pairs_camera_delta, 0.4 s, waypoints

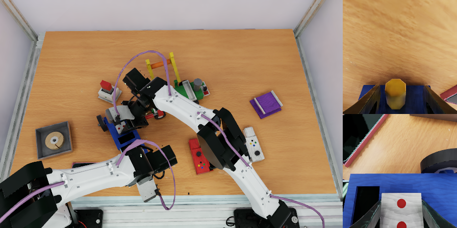R -173 48 859, -64 59 49, -47 -81 35, 36. L -107 182 822, -14 17 97, -89 41 -20, 43. Camera 863, 1 -40 -92

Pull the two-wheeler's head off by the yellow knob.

R: position x=+0 y=+0 z=+0 rotation rx=-0.3 ry=-0.2 rz=-0.8 grip=-15 | L: position x=+4 y=-5 z=+9 rotation rx=+0.3 ry=+0.9 rz=-1.2 grip=-1
